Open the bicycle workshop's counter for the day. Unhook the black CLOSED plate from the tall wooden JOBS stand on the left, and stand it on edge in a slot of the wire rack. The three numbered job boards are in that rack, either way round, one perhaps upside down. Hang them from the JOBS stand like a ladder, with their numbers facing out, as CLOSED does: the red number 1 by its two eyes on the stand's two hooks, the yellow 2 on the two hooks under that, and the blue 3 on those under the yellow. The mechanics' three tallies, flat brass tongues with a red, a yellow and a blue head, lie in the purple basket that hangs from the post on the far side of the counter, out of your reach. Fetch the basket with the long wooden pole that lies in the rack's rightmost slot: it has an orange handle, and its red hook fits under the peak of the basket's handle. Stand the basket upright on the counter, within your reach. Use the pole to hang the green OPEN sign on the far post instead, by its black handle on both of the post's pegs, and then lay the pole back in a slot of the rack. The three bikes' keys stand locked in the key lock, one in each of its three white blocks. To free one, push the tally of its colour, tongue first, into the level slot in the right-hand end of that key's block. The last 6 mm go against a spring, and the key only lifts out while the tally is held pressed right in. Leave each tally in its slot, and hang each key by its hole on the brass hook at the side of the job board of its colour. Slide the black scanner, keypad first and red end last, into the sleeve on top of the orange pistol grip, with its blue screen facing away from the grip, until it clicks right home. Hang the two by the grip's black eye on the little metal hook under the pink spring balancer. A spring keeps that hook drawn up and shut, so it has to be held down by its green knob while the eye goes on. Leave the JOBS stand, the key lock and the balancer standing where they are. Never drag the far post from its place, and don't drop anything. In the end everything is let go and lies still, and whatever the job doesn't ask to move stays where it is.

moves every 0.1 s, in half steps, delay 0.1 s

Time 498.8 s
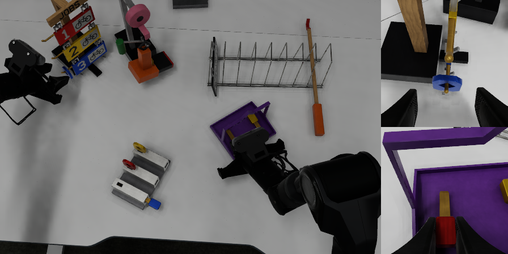C566 R528737341466561572590500543017 L421721380548565560578500437051

R519454474 L524498443
R525466467500490502490 L528496445504496498500
R528476459500484502490 L531494438504494498500
R516480444502478502490 L538494425504494498500
R497482438504474504490 L540494421504494498500
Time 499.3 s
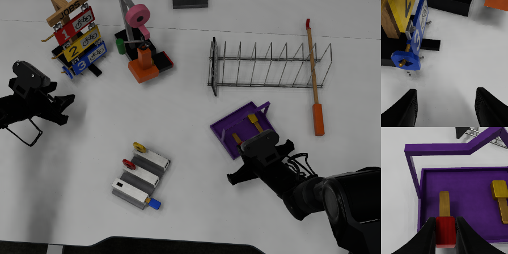C566 R532731336460561569586499550017 L426721367547563561579499439051

R465488441505474506490 L542490423506494497500
R444492448505472506490 L542488423506492497500
R433494455505474506490 L542488425506492497500
R425498458505474506490 L542488425504492498500
R423504454505474506490 L544486427504492498500
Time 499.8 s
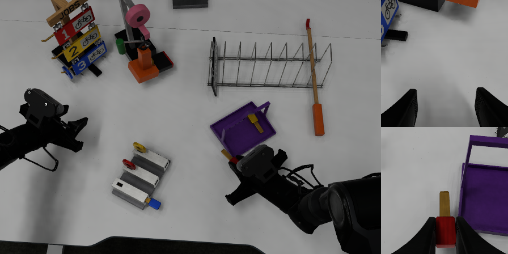C566 R524729326447558561576500565017 L436719351546561564582500442051

R426508452502474504490 L546486427504492498500
R430508449502476504490 L546488427504492498500
R434506447502476504490 L544490427504490498500
R436508445502478504490 L543490429504490498500
R437508442502478504490 L541492431504490498500
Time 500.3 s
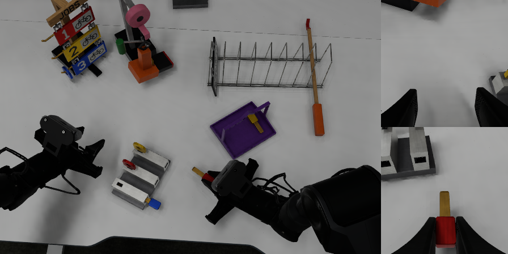C566 R508731316434556551561500579017 L447717336544559567584500445051

R442506450502478504490 L539496433504490498500
R445502456502476504490 L537500436504490500500
R446500482500484504490 L536502440504488498500
R446496504500490504490 L531502448506488497500
R457494515 L516502464506490497500
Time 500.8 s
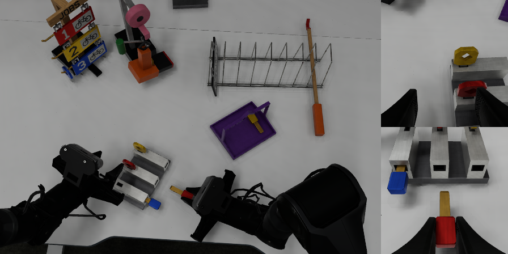C566 R496732308427554541548499588017 L458717322542558569586499449051

R479498510 L511508475506492499500
R494502505 L510514479504492502500
L510514481504494502500
L502514496504494502500
L499510510504496502500
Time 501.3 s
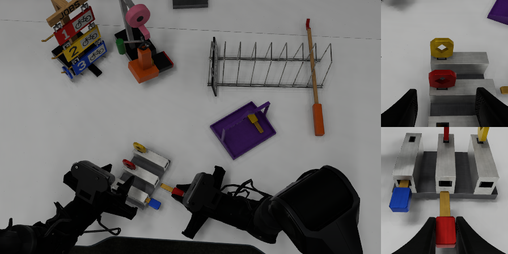C566 R492732309425554539546499589017 L463719317540557572588499452051

L500508516
L504506518
L506504519
L506504519
L504502518
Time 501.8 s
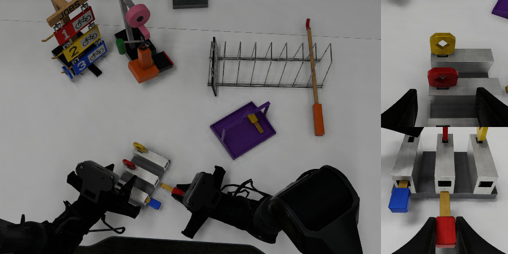C566 R492732310425554540547500588017 L464722318539557572588500453051

L502498514
L499494510
L499494506
L499494506
L499494506
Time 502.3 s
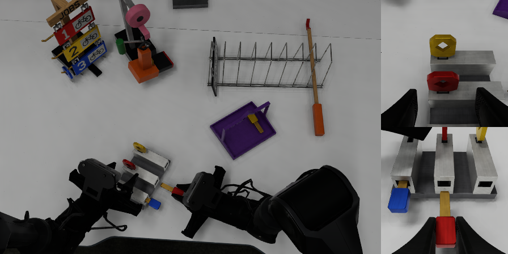C566 R492732310426554540547500588017 L464723319539557572588500453051

L497496506
L498498504
hold
hold
hold
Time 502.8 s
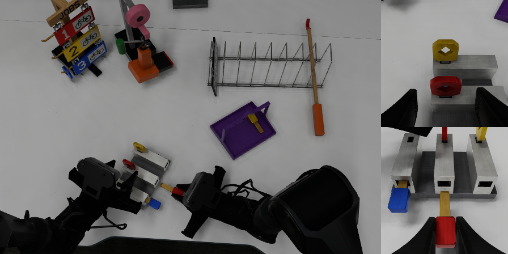C566 R492732310426554540547500588017 L464722320539556573588500453051

hold
R490500503
R481500508502502502490
R485500508
R492500505
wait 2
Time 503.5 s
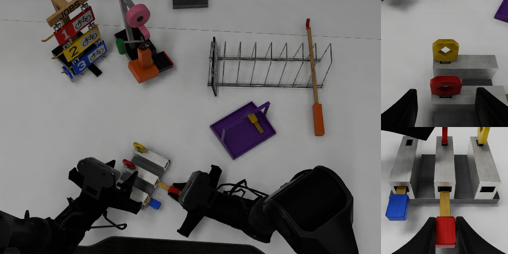C566 R490732311426553540548500588017 L464722320539556573588500453051

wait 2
R492498505
R485498508
R477498513
R477498513
R481500512
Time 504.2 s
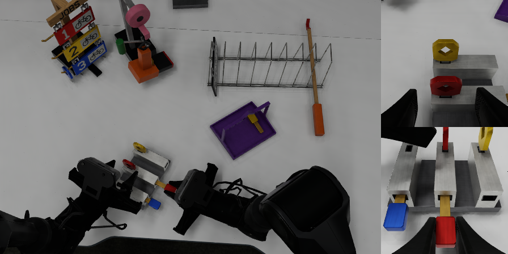C566 R487732312425552541548499588017 L464722320539556573588500453051

R489502507
R489500507
R489500507
R487500507
R485500508
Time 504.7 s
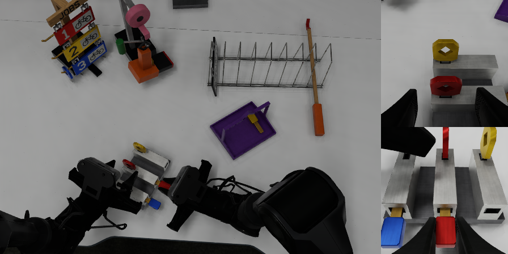C566 R484732314425553541548499588017 L464722320539556573588500453051

R487500507
R490500505
R494500503
R496500502
R496500502
R496500502
R496500502
R496500502
R496500502
R496500502
R496500502
R496500502
R496500502
R496500502
R496500502 L510512519502500500493
R496500502 L520526540502504500493
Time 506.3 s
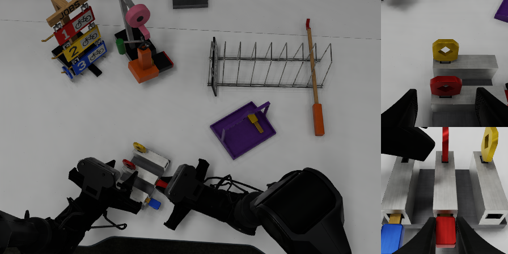C566 R483732314426553541548500588017 L464722320539556573588500453050

R496500502 L520520536504504498495
R496500502 L516506520
R496500502 L509496507
R496500502 L504496504
R496500502 L502496504500500498460
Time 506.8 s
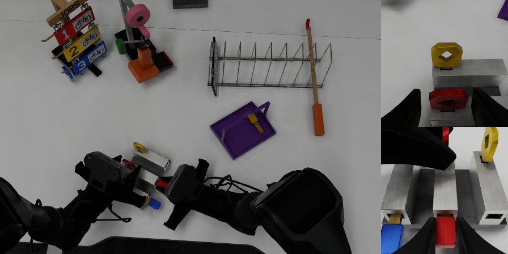C566 R483732314426553541548500588018 L466726325540555573588501452045

R496500502 L504496504500500498460
R496500502 L504496502500500500469
R496500502 L502496502500500500471
R496500502 L502498502500500500471
R496500502 L502498502500500500471
R496500502 L502482502
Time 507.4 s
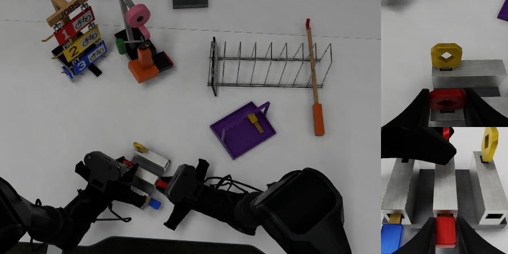C566 R483732314426553541548500588018 L466726325540555573588500452030

R496500502 L500468502
R496500502 L500456502
R496500502 L500450502
R502498502 L499450506
R508498501 L495452511502498502490
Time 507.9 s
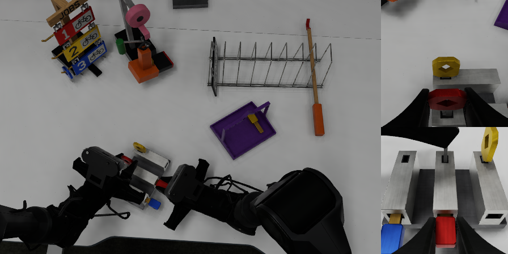C566 R483732314426553541548500588018 L466719325541556573587500451030

R512500497 L479470532497494508490
R515500494500502500490 L461488551492490515490
R513498495 L451506564486488520490
R511498495 L449518564482488522490
R511500495 L446526562478490520490
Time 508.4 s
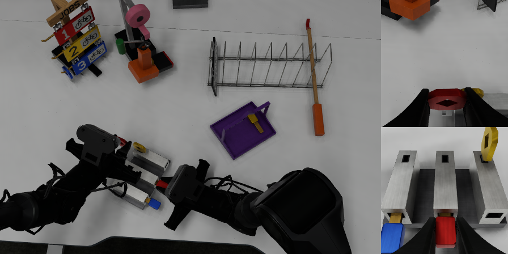C566 R483732314426553541548500588018 L462713335534560573590504456030

R511500495 L444536558474492521490
R511498495 L440536555470494517490
R511500495 L439532551469496515490
R510500495500500500514 L439520551471502509490
R506500497502500500513 L441510549474506505490
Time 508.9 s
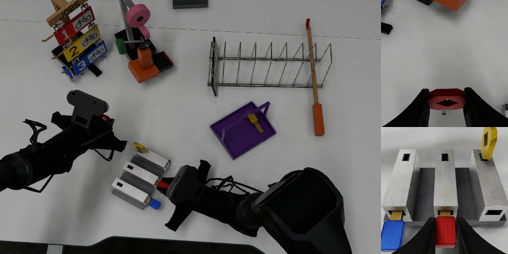C566 R484732314426553541548500587018 L451717349522574564591507460030

R504500500502500500511 L443500548478510498490
L445492546483512494490
L448484542487514489490
L452478539491516487490
R519484490498502500500 L454472537496518486490
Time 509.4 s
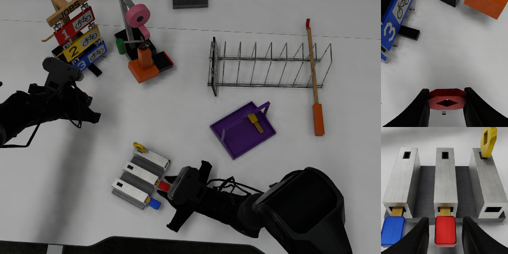C566 R484732313426553541548500588030 L438713362527579555589501455030

R540472478496504498500 L454466535500518486490
R536464482489514495500 L455462531504520485490
R521468490481522492500 L455458529506520485490
R515472506475532489500 L456454525510520485490
R516472516471538489500 L458452521512520485490
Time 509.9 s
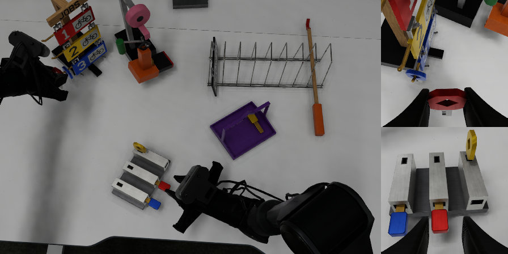C566 R490725312430556545555502583030 L426704371539574555584496446030

R524468532471542491500 L460446516518522484490
R529464541471544493500 L459442514525524485490
R521474530479530496500 L475458507519518488490
R526474533479532496500 L489466507517514490490
R533470543477536496500 L499468508515514490490
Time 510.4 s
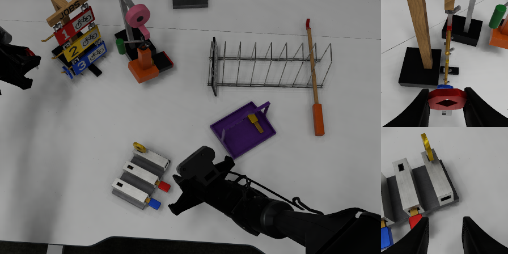C566 R495720317447568550575511565030 L415693376550563560577500436030

R544460556475542497500 L522478522511512491490
R551458559474546499500 L542486534507508491490
R555460558476546499500 L537496526501504494490
R557462558476546501500 L530502513499502494490
R559462558476546501505 L517504504497500494490
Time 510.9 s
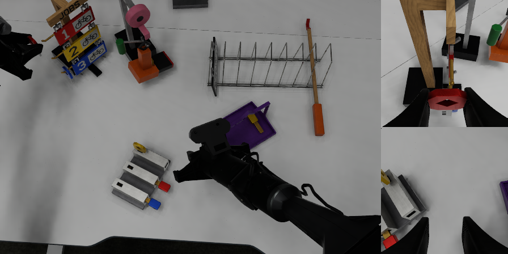C566 R504713328463577552591517539030 L418689381555557561572503431030

R561464558476548503505 L508506501
R560466556476548503500 L508506501
R560470554476548503500 L508506501
R560478550474548503500 L508504499
R557482546474548503500 L506502499
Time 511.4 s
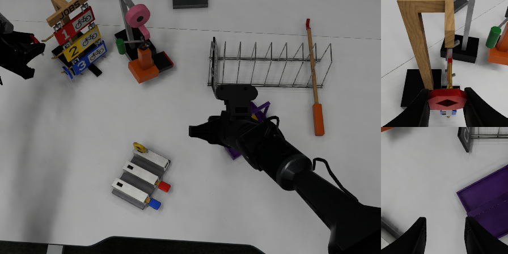C566 R517705340479583551597522505034 L419689381556557560573502431030

R555486542474548503500 L504502498
R552488539476548505500 L502504498
R550494535476548505500 L502504498
R548496531476548505500 L502504498
R541500526474548505500 L500504498
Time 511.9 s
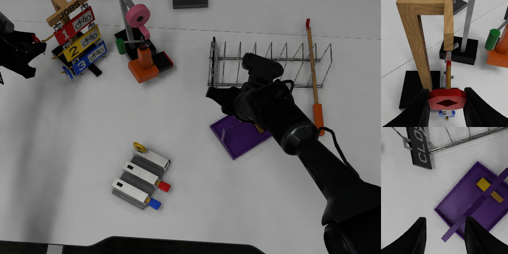C566 R527702350491590543593523470034 L420689381556556561573501431030

R536504520474550505500 L500504498
R530510513474550505500
R525514507477550507500
R518522498477548507505
R511526493477548507505
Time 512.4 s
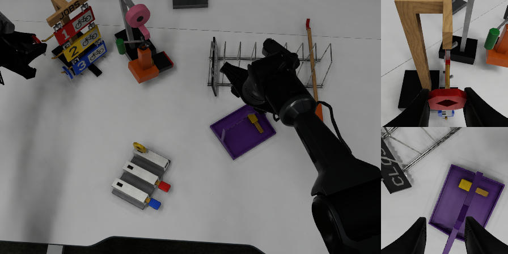C566 R534703354500595531576520439035 L420689381556557560573501431030

R505520491482534504500
R501516490486526502500
R499514490488518501500
R495514489488518501500
R493516487488518501500
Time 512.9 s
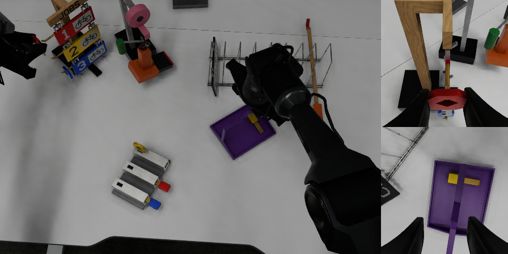C566 R534706353502598522561516423039 L420689381556557560573501431030

R493516487488518501500
R495514489490516501500
R495508490492510499500
R495504492494506499500
R495502494
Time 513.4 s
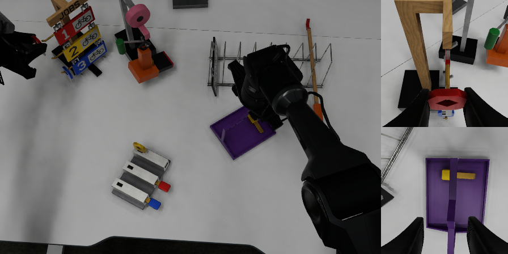C566 R534709352503598518553514416039 L420689381556557560573501431030

R496500496
R494502497
R494502497
R495502494
R498500496
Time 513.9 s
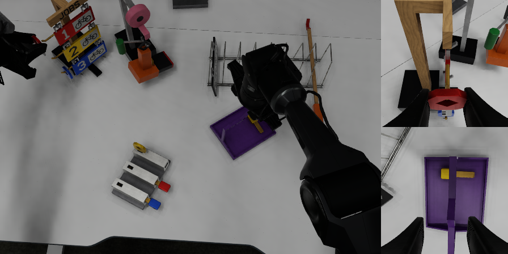C566 R534709351503599517552512416039 L420689381556557560573501431030

hold
hold
hold
hold
R502522500496500496494 L504502504
R502544498491500493494 L509504507504500498490
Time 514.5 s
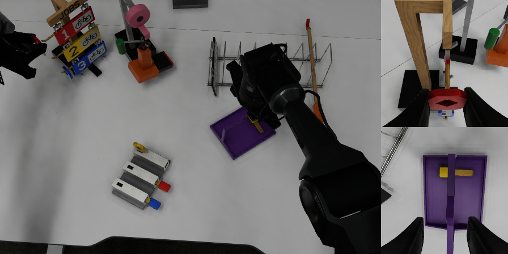C566 R534709351504599516552511416038 L420689381556557560573501431030

R504560498487500491490 L509504507
R504564498487500491492 L507500505
R504542500491500493500 L504498502
R504518500 L504498502
L504498502
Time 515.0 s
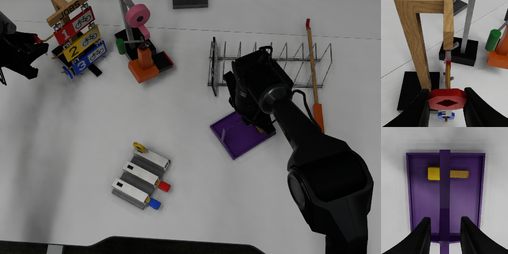C566 R534720350508599507552502415026 L420690382557555561573500432030

R502496502 L504498502
R502496502502498500474 L507500505
R502496502502498500474 L509504507
R502496502502500500488 L511506511
R502498502502500500493 L511506513
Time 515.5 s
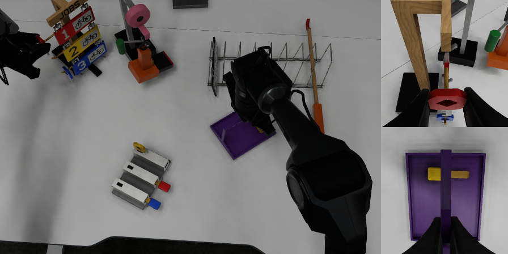C566 R534720350508599507552502415008 L422691382557555561573500432030

R502498502502500500493 L507502511
R502498502502500500493 L503498510
R511490493 L503496506
R523482487500498500493 L503496506
R527478485500486500493 L503496506
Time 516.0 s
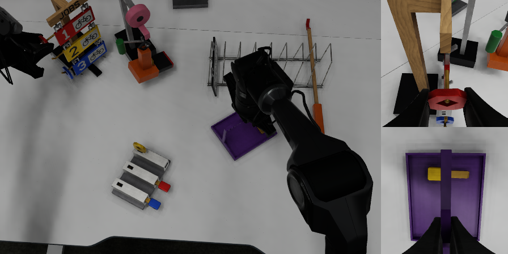C566 R534720349509599507553501415008 L422692383557555561573500432030

R525476487502474500493 L502496504
R519484492502462500493 L500496504
R512492497502456500493 L498494502
R508496501502452500493 L498494502
R506498501502450500493
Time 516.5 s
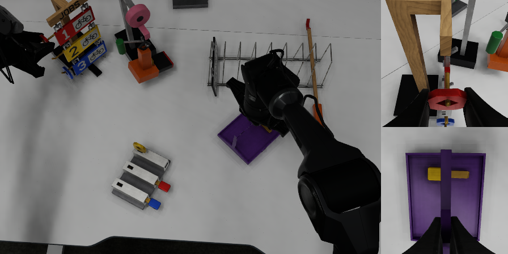C566 R538716347508599509570501428008 L423692384557555561573500432030

R506498499502450502493
R504498500502450502493
R504498500502450502493
R504496502502450502493
R504496502502450502493
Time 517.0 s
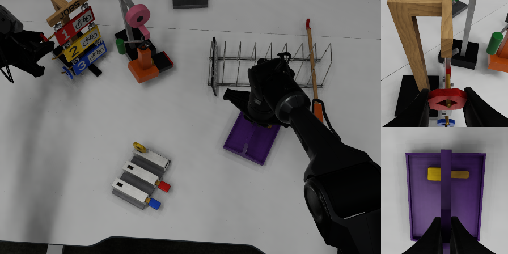C566 R539717346505599511590500457008 L423692384557555561573501432030

R504496502502450502493
R502496502502450502493
R502496502502452502493
R502496500502452502493
R504496500504452502493
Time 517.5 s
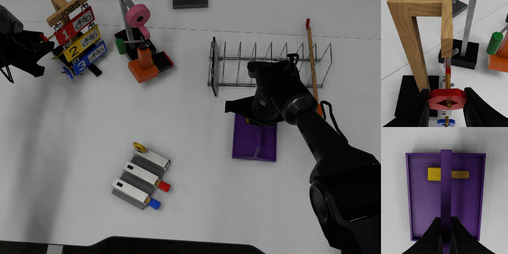C566 R540717346501599511600500491008 L423692384557555561573501432030

R504496502504450504493
R504496502502450504493
R502496502502450504493
R502496502502452502493
R502496500502452502493
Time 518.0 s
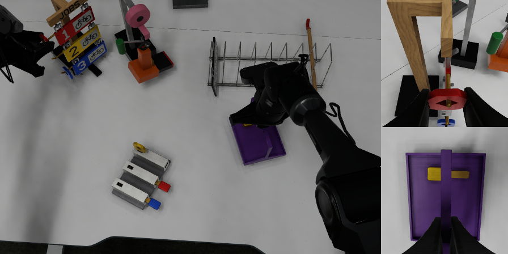C566 R541717345497599510596500527008 L423692384557555561573501432030

R502496500502452502493
R504496498502452502493
R504496498502452502493
R504498498502450502493
R504498498502450502493
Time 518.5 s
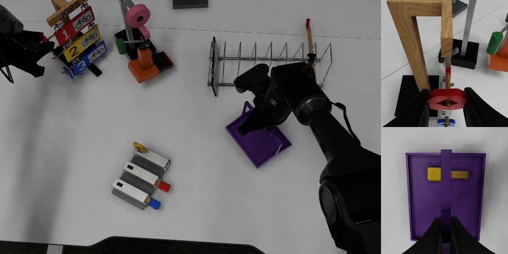C566 R541717344494599509581500558008 L423692384557555561573501432030

R504498496500450502493
R504498496500452502493
R503498494500452502493
R503496494500452502493
R504496496498452502493
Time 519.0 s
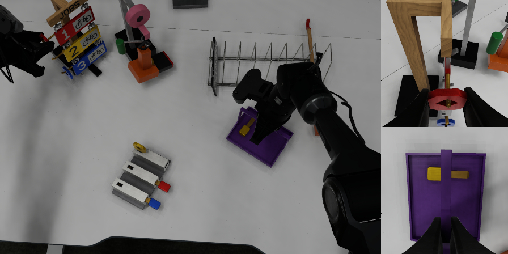C566 R542717344491599508556499583008 L423692384557555561573501431030

R504496496498452502493
R502496498500450502493
R502498500500450502493
R502500500500452502493
R502500500498452502493
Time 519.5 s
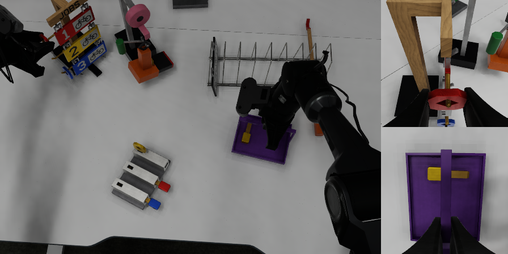C566 R543716342490599504523499597008 L423692384557555561573501431030

R502502498498452502493
R502502498498452502493
R502502498498452502493
R502500498498450502493
R502500500498464502493
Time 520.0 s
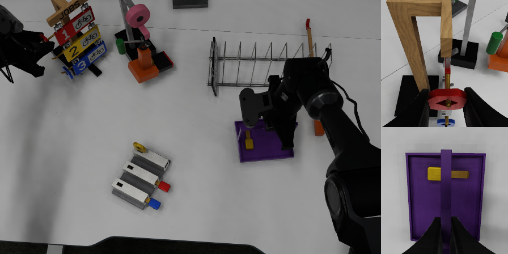C566 R544716341490600500488499599008 L423692384557555561573501431030

R500500500498476502493
R500502500498490504493
hold
hold
hold
